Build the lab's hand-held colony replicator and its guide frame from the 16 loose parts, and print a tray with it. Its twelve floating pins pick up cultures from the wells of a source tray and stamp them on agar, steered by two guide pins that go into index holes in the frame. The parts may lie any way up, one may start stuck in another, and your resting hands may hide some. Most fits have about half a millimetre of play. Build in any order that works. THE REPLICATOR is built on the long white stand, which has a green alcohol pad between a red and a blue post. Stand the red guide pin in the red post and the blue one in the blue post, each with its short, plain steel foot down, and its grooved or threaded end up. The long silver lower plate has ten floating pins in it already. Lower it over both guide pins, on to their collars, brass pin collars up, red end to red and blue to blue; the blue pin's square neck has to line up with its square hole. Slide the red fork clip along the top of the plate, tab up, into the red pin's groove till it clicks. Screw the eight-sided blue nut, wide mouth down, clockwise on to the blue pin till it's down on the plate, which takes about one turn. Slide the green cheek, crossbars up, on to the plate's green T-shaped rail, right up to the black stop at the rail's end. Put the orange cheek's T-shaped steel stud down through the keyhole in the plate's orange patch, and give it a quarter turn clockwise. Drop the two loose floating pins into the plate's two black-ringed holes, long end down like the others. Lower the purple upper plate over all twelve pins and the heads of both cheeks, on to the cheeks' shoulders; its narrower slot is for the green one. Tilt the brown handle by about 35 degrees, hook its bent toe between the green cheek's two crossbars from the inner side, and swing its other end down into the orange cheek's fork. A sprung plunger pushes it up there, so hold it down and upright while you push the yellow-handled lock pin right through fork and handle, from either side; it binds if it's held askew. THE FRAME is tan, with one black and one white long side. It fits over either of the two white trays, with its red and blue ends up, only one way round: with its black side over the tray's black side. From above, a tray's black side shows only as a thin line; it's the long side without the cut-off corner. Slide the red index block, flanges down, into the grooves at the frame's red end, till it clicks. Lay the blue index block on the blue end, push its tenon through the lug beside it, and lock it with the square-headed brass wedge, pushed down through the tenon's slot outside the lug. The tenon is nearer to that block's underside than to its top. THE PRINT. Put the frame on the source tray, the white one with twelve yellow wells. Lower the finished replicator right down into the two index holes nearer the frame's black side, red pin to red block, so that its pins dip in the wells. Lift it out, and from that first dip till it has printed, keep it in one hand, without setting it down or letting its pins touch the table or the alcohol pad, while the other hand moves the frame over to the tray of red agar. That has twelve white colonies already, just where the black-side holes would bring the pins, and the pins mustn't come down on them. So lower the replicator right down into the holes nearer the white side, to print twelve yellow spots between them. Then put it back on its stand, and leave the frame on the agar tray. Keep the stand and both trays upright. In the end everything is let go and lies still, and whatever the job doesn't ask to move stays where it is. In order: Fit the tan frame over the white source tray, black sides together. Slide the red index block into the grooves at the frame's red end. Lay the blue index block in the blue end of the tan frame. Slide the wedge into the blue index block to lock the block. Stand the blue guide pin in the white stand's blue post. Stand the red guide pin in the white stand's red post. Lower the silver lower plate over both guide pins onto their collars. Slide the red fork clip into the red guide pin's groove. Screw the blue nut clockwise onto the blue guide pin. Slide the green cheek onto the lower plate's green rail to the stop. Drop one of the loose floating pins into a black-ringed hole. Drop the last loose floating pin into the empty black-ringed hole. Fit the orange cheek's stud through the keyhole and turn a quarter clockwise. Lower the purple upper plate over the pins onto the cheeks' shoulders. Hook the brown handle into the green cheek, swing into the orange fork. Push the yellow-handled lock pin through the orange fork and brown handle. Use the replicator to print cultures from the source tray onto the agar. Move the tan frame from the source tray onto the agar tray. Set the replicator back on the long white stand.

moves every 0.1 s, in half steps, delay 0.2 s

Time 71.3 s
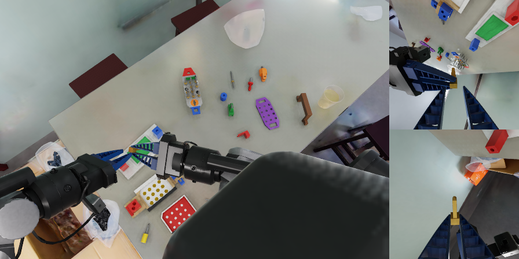C569 R452664305406519529483550415014e582652264 L451662303557561555418541539029e414621196

L512512511
L511512510
L506506505500500500477
L504502502500500500477
L500500500502500501489
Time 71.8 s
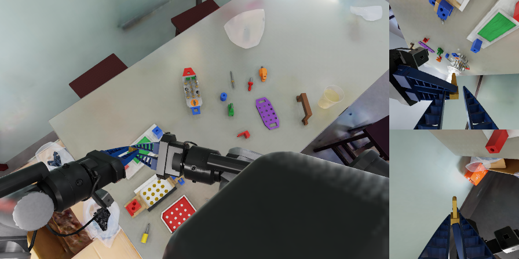C569 R452664305406519529483550415014e582652264 L455666306557561555418541539017e416624199

L500498500502500501493
L500498500500500500493
L500498500500500500493
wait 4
R500498500500500500514
R500498500500500500509
R500500500500500500506
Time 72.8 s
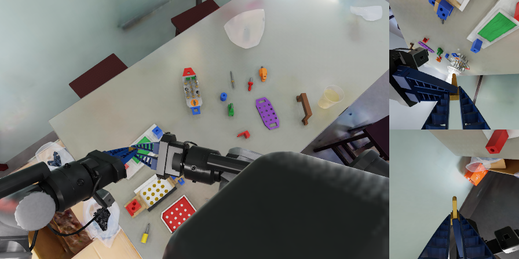C569 R452664305406519529483550415014e582652264 L455666306557561555418541539014e416624199

hold
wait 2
R518498496
R534494490
R545494487
R544496489
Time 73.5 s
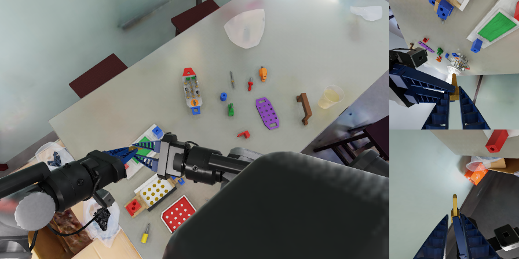C569 R454663305406518529483550415022e583651264 L455666306557561555418540540014e416624199

R538498492
R530498493
R517500497
R509502500
R504500502
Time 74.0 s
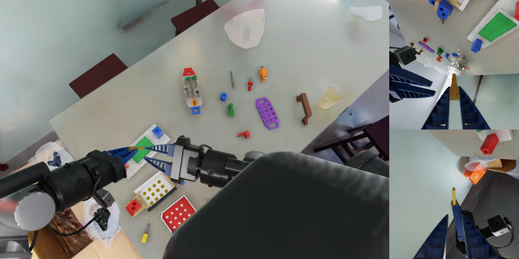C569 R462661302406518529483550415022e592648262 L455666306557561555418540540014e416624199

hold
hold
R504502502
R504502502
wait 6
R518506514498502490500
R536510527495502479500
R558510545489502468500
R569510555489502461500
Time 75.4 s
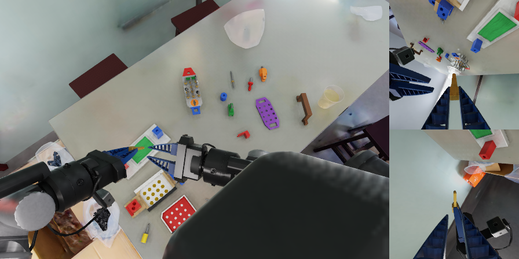C569 R466663304408526530486549414022e595645266 L455666306557561555418540540014e416624199

R576506563490500457500
R578506564491500455500
R579506569492500453500e512444605 L514516494499504511490
R577506568491502455500e503440600 L527532487498510521490
R577506570491502455500 L548550477495518531490
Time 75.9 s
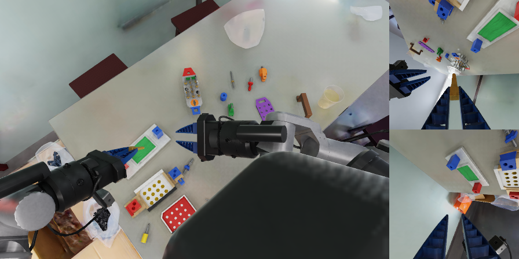C569 R485668317425561525502540408022e602636284 L455666306556562555417539540014e416624200

R580510572490502453500 L554560473494522539490
R576508572489502454500 L565568470494530544490
R571506567490502457500 L570574468491534545490
R561506560492502462500 L568570467488532541490
R555506550492502467500 L563562469490530538490
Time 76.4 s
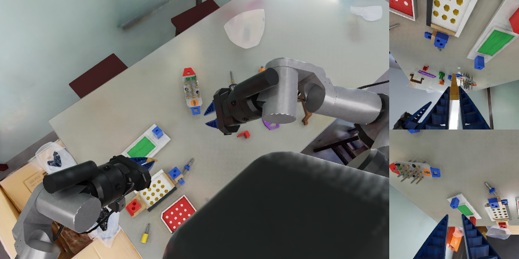C569 R506672332457589517514525404022e600620306 L466680300541580543417514554014e417623205

R546506541491502473500 L553554475491528531490
R538506535494502477500 L548550477488526528490
R528504528496502482500 L536542482490520524490
R521502520496500487500 L532536485493518519490
R510502512496500494500 L524528488493514514490
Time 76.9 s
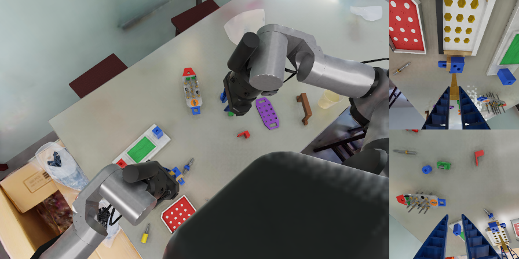C569 R519674342482598511518514403022e594613315 L480695293524593527431497572014e424626219

R502500505e501482507 L518522491494510512490
Re504482506 L509512496496504507490
L502506496
L496504498
L498504499
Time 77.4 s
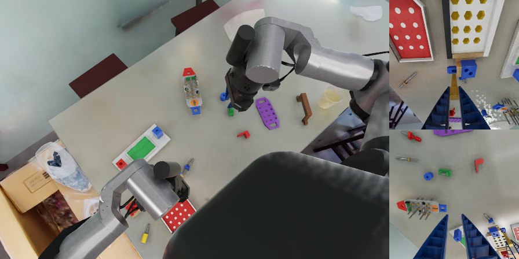C569 R521674344486599509519512402022e593610317 L485699291517596521438494578014e429627226

L498504499
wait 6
L499504502
L499508502
L502508501
L503506499
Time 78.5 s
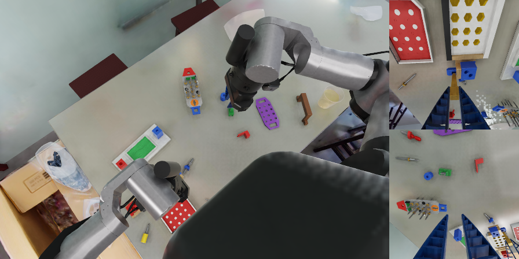C569 R521674344486599509518511402022e593610317 L484700291516597520437494578014e429627226

L502506501
L502506501
L502506501
L502506501
L500510500
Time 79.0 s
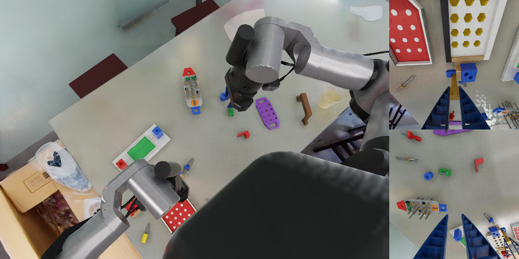C569 R521674344486599509518511402022e593610317 L484702291516597520437494578014e429628226

L500512500
L501508498
L501508498
L500510500
L500508500
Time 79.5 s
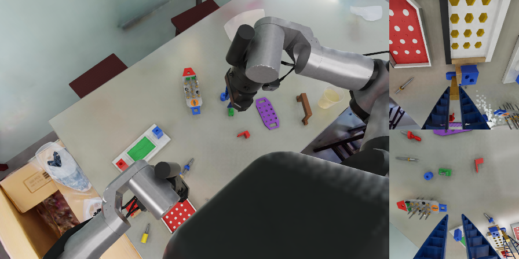C569 R521674344486599509518511402022e593610317 L484704291516597520437494578014e430629226

L500510500
L500512500
L500508500
L500506500
L500506500
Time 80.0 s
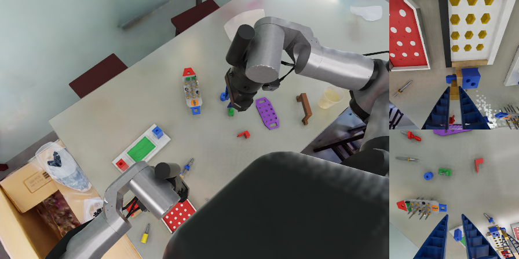C569 R521674344486599509518511402022e593610317 L484706291516597520437494578014e430629226

L500508500
L500508500
L500506500
hold
hold
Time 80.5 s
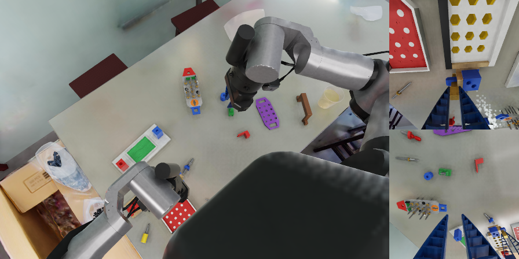C569 R521674344486599509518511402022e593610317 L484707291517597520437494578014e431630225

hold
L501502498500502500514
L501500498500502500512
L499496497500500500509
L498490499
L496476496
L494462495
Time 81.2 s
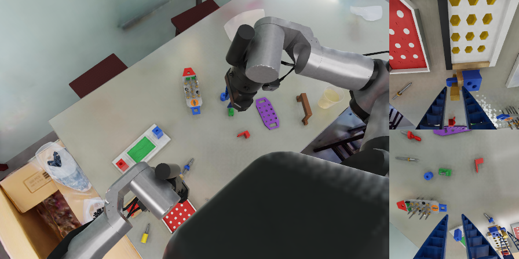C569 R521674344486599509518511402022e593610317 L484707291516597520438494578025e430630225

L495462497
L496468498
L498480499
L500490500
L500496500
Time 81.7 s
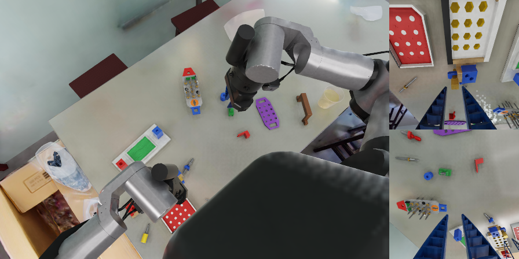C569 R521674344486599509518511402022e593610317 L483700290516597520438494578025e427627224

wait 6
R487516482497490501500 L479494489
R472532466493480501500 L457488478499500502500
R456552444487468503500 L432480466499498506500
R446562434485460504500 L421476458499500506500
R437574421483454507513 L403472449498500508500
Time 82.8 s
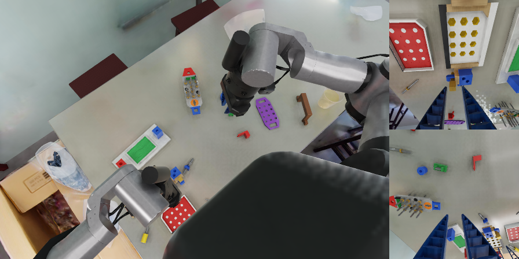C569 R516680338485599502532507405022e589614317 L475697286515597520438493578025e422624218

R430578417482450509513 L394470444498498508500
R433576419484454510508 L388468441498498508500
R437568425485458512500 L388468441498498508500
R448560435486462511500 L390466442498496508500
R454554441488468510500 L390466442498496508500
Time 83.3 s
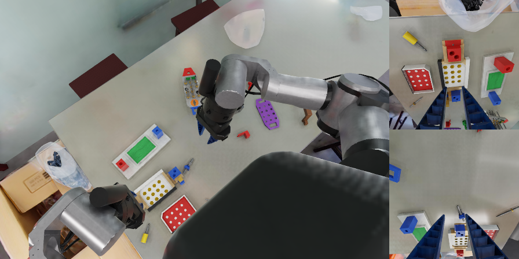C569 R501699319480596481568500427034e577626315 L449690271508598518438491578025e411612201

R458544450491474509500 L391468445498498508500
R466538456491478509500 L393470446498498508500
R473526469492484507500 L400472449498496508500
R481522475496488504500 L407474453498496508500
R487510487498494504500 L420478459499498506500
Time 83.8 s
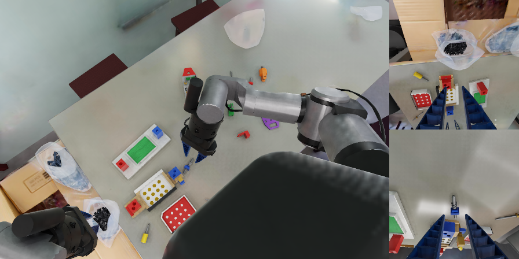C569 R492709308479593469582500443034e569632313 L424682258501599516438488578025e407598184

R495504493 L429480464
L441484470500498504500
L448486474500496504500
L464490482
L469492486499498502500
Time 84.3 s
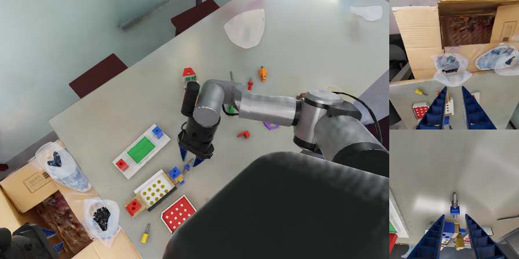C569 R490711306478592467584501446034e567634312 L405677248496599515438486577025e408588174

L483496494
L493500496
hold
hold
hold
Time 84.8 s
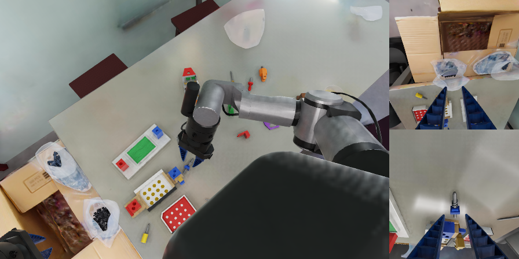C569 R490711306478592467584501446034e566634311 L402676246495599515437486577025e409586172

hold
R496518494
R491536487
R495538484
R496530487
R499518493499498497474
R502508496499498497474
R502488501500500500485
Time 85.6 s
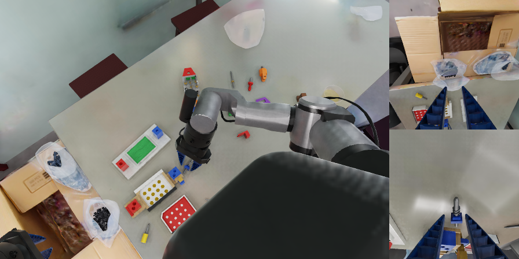C569 R488718303478592467584501446024e564636310 L402676246495599515437486577025e409586172

R500474500500500500491
R502470501500500500490
R500472500500500500490
R499482502
R499492502
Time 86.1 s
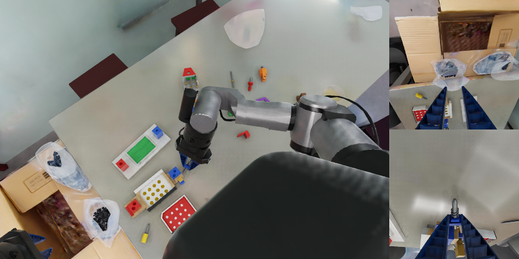C569 R488714303478592467584500446019e565636310 L402676246495599515437486577025e409586172

hold
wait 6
R496478503509494509490
R494454508520486517490
R489444517534478526490
R485442521540472532490
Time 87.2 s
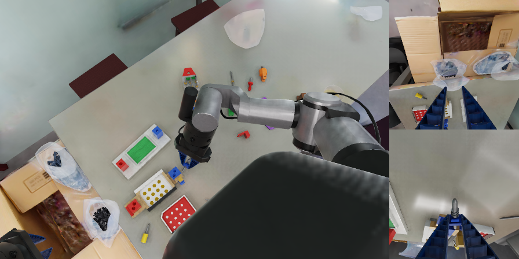C569 R487707304474593472587509451019e568634311 L402676246495599515437486577025e409586172

R478458525545470530490
R475472532550470530490
R472486528550470525490
R473494531552472522490
R471496530554472518490
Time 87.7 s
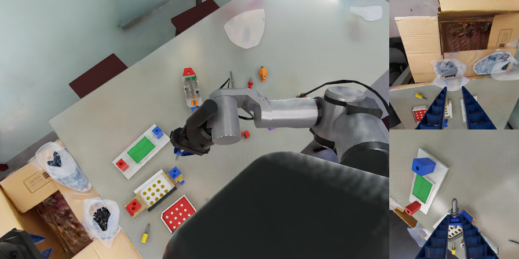C569 R481697312455589499588544482019e578631312 L402676246495599515437486577025e409586172

R473500531555474515490
R469504529556476513490
R469506525555478510490
R471512526557480507490
R472516528558482505490
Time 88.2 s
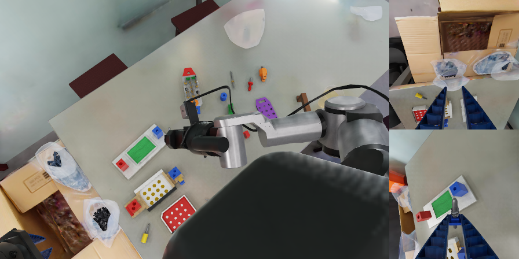C569 R473695323438573531579554530019e580635307 L402676246495599515437486577025e409586172

R473518527558486500490
R475520528560490497490
R477516520556492495490
R483518516552494495490
R487514509543496495490
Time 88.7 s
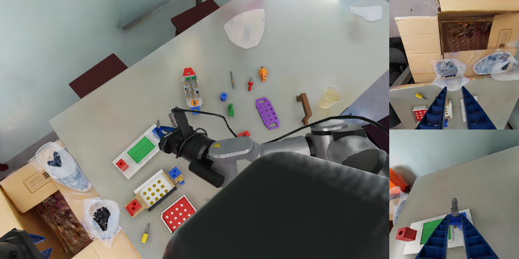C569 R464696333431543558571525566019e575644296 L402676246495599515437486577025e409586172

R494514504535498493490
R496508500527500496490e482518469
R498508499521500495490e484514474
R501510498511500496490
R503508499
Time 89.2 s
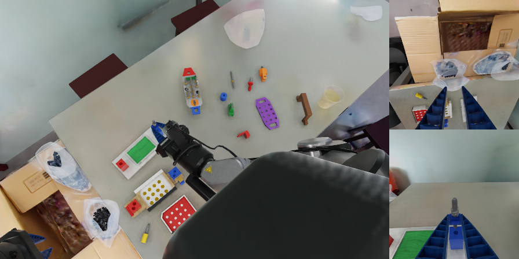C569 R462696336431527567570502571019e570649289 L402676246495599515437486577025e409586172

R502506496
R500504496
R500504496
R500504496
R500504496
R501504498
hold
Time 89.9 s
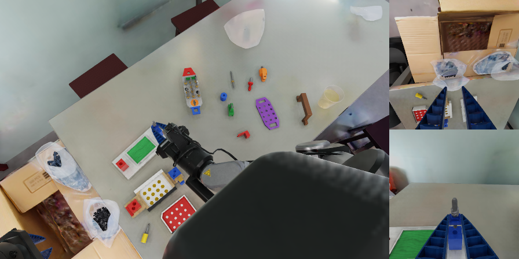C569 R462697336431525568570500571019e569650287 L402676246495599515437486577025e409586172

hold
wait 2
R501504498
R502508496
R502508496
R499506497
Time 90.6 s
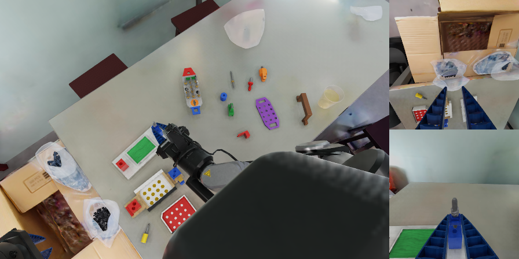C569 R462698336431525568570499571019e569650287 L402676246495599515437486577025e409586172

R498504499
R498504499
R498506499
R498506499
R497504501
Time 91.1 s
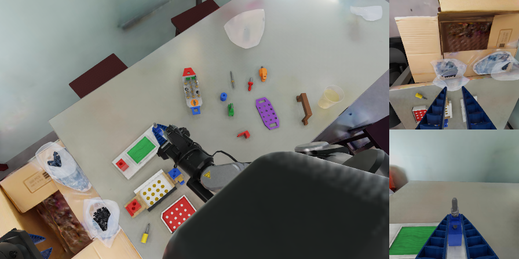C569 R462699335432525568571499571019e569651286 L402676246495599515437486577025e409586172

R497504501
R497504501
R498506499
R498510499
R498514499
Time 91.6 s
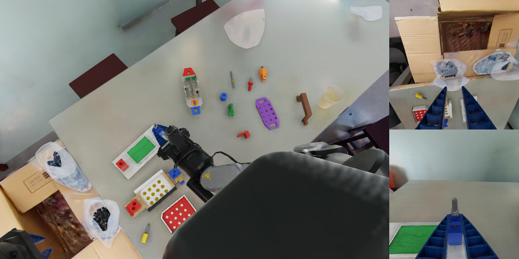C569 R462700335432525568571499571019e568651286 L402676246495599515437486577025e409586172

R500512500
R498510499
R498512499
R498510499
R498504499
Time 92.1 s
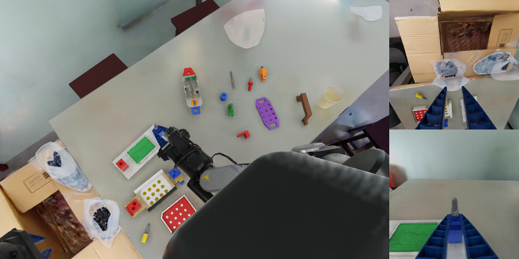C569 R462703335432525568571499571019e567651286 L402676246495599515437486577025e409586172

hold
hold
hold
R498500499497500501514
hold
R504498497
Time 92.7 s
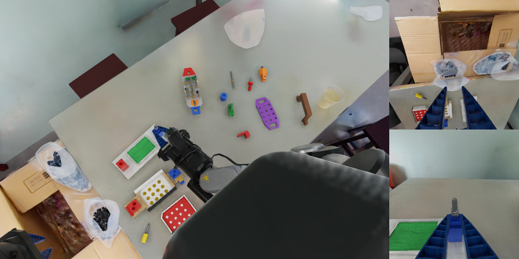C569 R462704335432525568571499571020e567651285 L402676246495599515437486577025e409586172

R507496495500500500491
R519490485500500500490
R528486476500500500494
R528484476
R523484480
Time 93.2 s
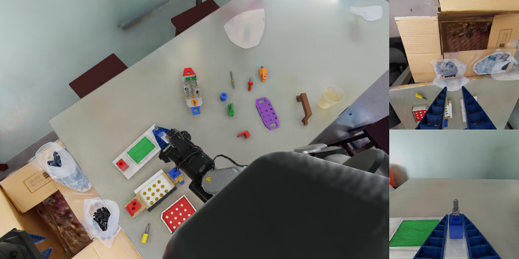C569 R464702333431525568570500571022e569651285 L402676246495599515437486577025e409586172

R513490491
R505498498
hold
hold
hold
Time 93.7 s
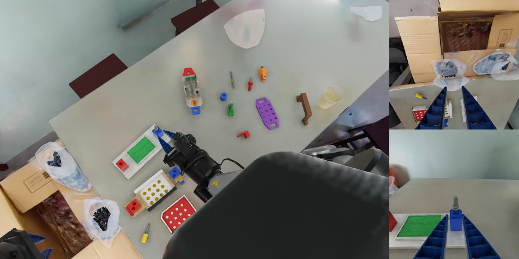C569 R467700330431526568570500571022e574650284 L402676246495599515437486577025e409586172

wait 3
R515500510480510512500
R529502517461520523500
R548500529445530533500
R561496535437536540500
R569494541436542542500
R569494541436544542500
R569492541441546542500
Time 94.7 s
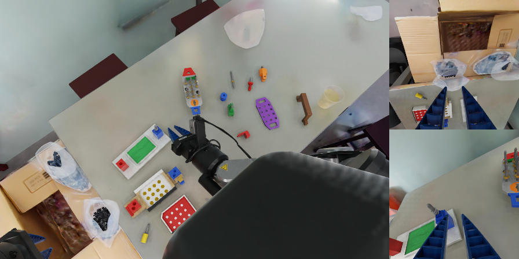C569 R478700336439539570578546542022e581649283 L402676246495599515437486577025e409586172

R570492544443550541500
R571494545445554542504
R571492545448558541500
R572494543451560540500
R570494544452562541500
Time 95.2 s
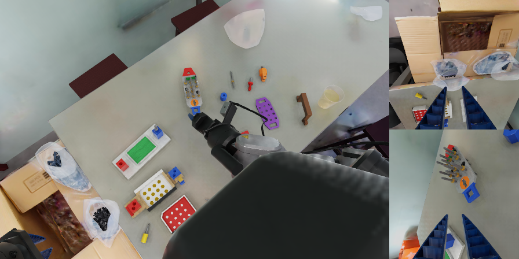C569 R495699346453556568556579474024e590646280 L402676246495599515437486577025e409586172

R570496544455566540500
R571496545458568539500
R570500544460570538500
R571502545461572536500
R568506543466574537500
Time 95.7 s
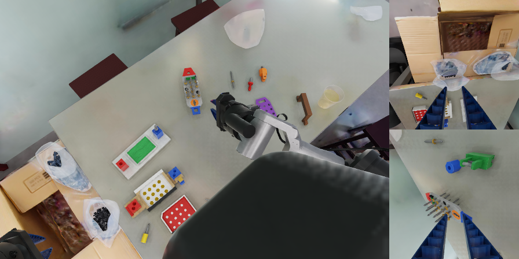C569 R513699357469570564497567426025e590646277 L402676246495599515437486577025e409586172

R566504547469576536500
R566506542471578535500
R567502545475580532500
R565506544479582532500
R564506546483584529500
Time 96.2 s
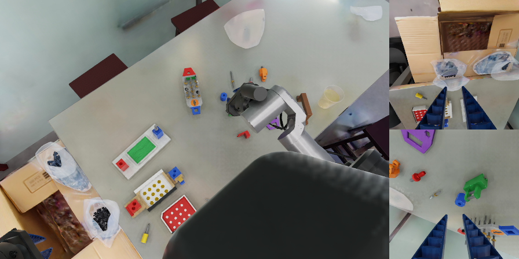C569 R531701367487581556430532437025e581651275 L402676246495599515437486577025e409586172

R559516539485578526500e461498536
R551522537487574525500e472494542
R544532529491558518500
R531538523494548512500
R518538514495534509500
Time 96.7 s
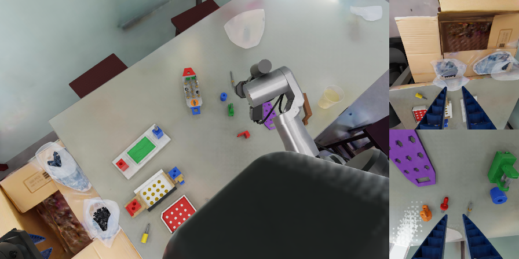C569 R546705377503588548400505497025e570652282 L402676246495599515437486577025e409586172

R510530512496524507500e495494518
R506516505498514504500e505496512
R503504504
hold
hold
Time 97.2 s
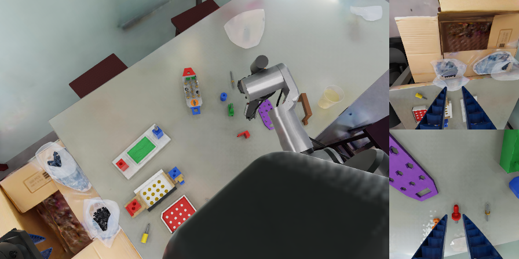C569 R551711379509590544402499521025e566651286 L402676246495599515437486577025e409586172

hold
R500518509
R498536517
R501538516
R502530514
R501516507500498500475e510494512
R500506500500500500475e514496507
